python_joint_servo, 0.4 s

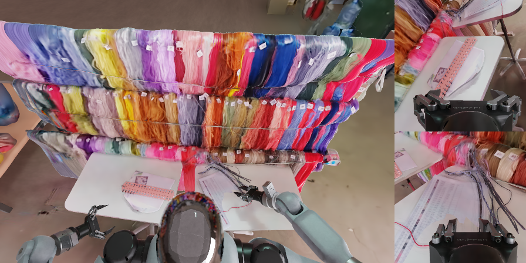R joints -134 15 76 131 63 -30 -20, 351 -219 37, 48 57 -67, 69 -71 -11, 45. L joints 169 -70 -112 -130 -31 -31 53, 174 391 117, 63 -44 -64, -78 -36 -51, 101. Camera -94 -19 1076, 63 3 -77, 4 -100 0
right.servo_j([-2.340, 0.257, 1.328, 2.279, 1.099, -0.524, -0.342])
right.gripper.move(0.045)
left.servo_j([2.956, -1.214, -1.953, -2.263, -0.536, -0.542, 0.926])
left.gripper.move(0.101)

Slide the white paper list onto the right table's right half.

right.servo_j([-2.453, 0.337, 1.438, 2.368, 1.320, -0.683, -0.035])
right.gripper.move(0.043)
left.gripper.move(0.102)
